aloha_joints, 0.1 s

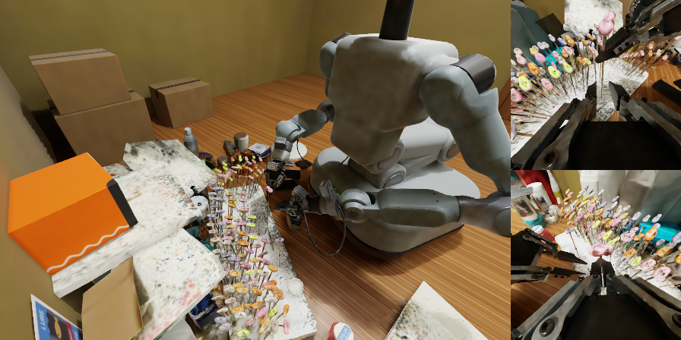R joints -86 71 16 121 -9 -38 -32, 356 -35 257, 54 54 -64, 71 -70 0, 3. L joints 82 -51 5 -112 -14 11 6, 327 -8 232, 57 -67 -48, -76 -65 0, 22. Camera 642 532 890, -30 -73 -61, -92 38 0
[1.424, -0.894, 0.080, -1.959, -0.250, 0.199, 0.112, 0.22, -1.505, 1.233, 0.287, 2.117, -0.157, -0.655, -0.564, 0.03]

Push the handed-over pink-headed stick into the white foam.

[1.418, -0.897, 0.086, -1.963, -0.249, 0.203, 0.114, 0.22, -1.505, 1.233, 0.287, 2.117, -0.157, -0.655, -0.564, 0.00]
